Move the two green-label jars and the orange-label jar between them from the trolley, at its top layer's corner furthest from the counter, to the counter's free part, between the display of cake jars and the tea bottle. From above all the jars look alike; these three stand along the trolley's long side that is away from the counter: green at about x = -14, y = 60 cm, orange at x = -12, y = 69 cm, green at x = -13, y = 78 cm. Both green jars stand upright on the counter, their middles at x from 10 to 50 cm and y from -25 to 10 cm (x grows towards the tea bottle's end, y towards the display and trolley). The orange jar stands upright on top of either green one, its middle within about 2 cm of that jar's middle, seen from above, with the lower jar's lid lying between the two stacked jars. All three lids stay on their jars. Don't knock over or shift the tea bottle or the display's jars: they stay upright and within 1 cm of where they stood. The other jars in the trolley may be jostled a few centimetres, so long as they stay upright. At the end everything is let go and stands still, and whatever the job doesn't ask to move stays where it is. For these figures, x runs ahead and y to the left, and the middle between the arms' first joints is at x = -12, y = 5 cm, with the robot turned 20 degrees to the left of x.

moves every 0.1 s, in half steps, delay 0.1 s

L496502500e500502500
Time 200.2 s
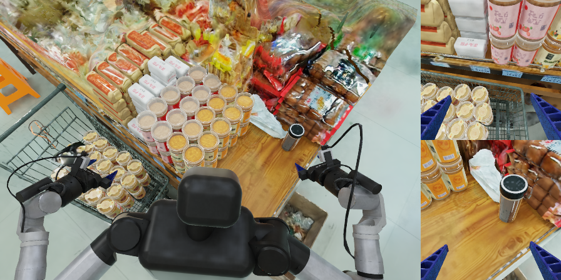C562 R601740350474559576595501532104e608707234 L397738344538556573588501453103e385700230

L484512497498496502500e502512498
L467526494496492504500e504524498
L453538493496488506500e506534498
L441550490494484506500e508544497
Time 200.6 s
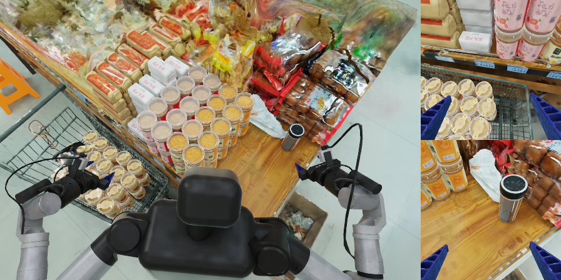C562 R601740350474559576595501532104e608707234 L392742343533559574590503457103e386703230

L433564487490482505500e508554501
L429576483488480505500e510562505
L430588481486478505500e515568507
L434600477484476503500e517572513
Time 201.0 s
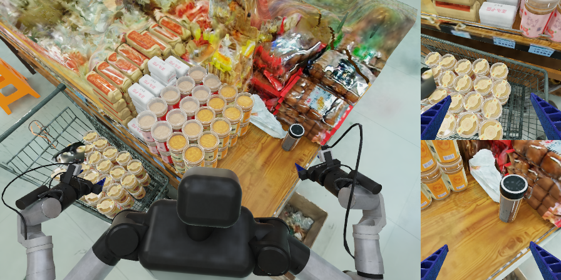C562 R601740350474559576595501532104e608707234 L377756340519566573595506470103e388714230

L442610474482476499500e519574519
L454620473480476497500e520576525
L466624474478478498500e522574530
L482624475476480496500e525572534
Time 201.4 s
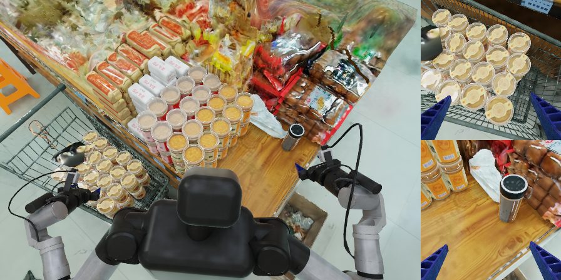C562 R601740350474559576595501532104e608707234 L365777334507575566599505485103e391728233

L494620478476482496500e525566538
L507612481476484496500e525560538
L517602485476486496500e525554538
L523590488478490496500e525548538
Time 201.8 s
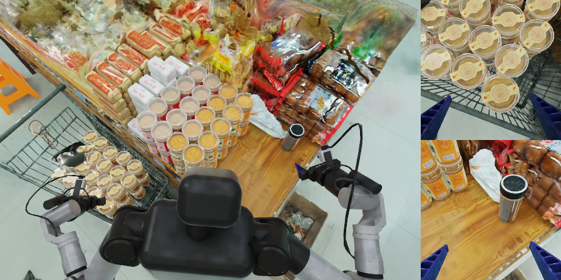C562 R601740350474559576595501532104e608707234 L362802329499586551600502499103e397741240

L525576492482492497500e523540534
L524558496486494497500e520530527
L522542498490498497500e514522521
L512524499494498498500e509512513
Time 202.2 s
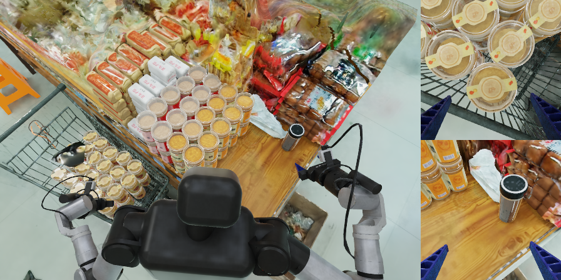C562 R601740350474559576595501532104e608707234 L366819326498593538600500505103e401750247

L508510499e504506506
L504502502
hold
hold
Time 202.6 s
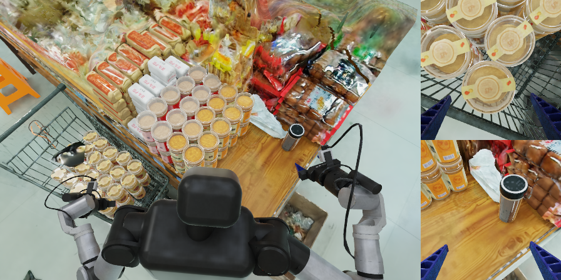C562 R601740350474559576595501532104e608707234 L367821326498593536600500506103e402752248

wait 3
L498512502
L494524504500496500500
L492528507
L494528506500494500500
L496516504
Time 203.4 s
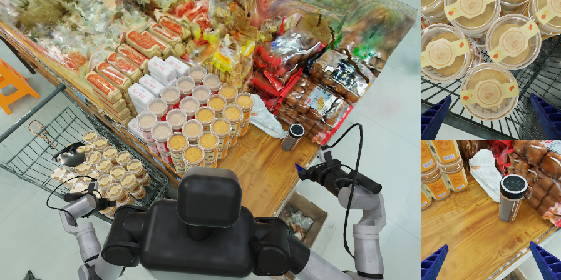C562 R601740350474559576595501532104e608707234 L366825327497593536600500509103e403753250

L500518502
L498524502
L500530498
L500530500
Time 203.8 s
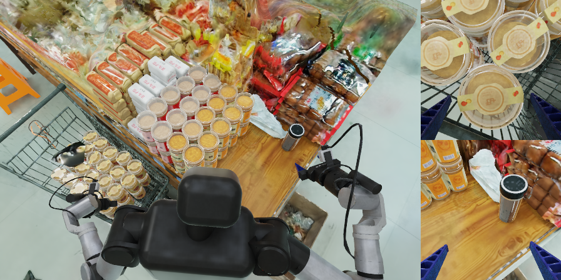C562 R601740350474559576595501532104e608707234 L366830327496593536600500510103e404754251

L500524500
L500516500
L500510500
L500506500500500500460
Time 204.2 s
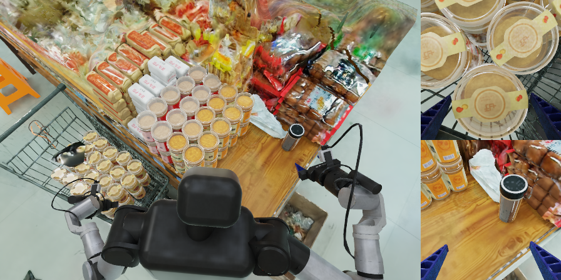C562 R601740350474559576595501532104e608707234 L366834327496593535600500510103e405755252

L500502500500502500460
L498500500500502500460
L498500500500500500460
L500500500500500500460
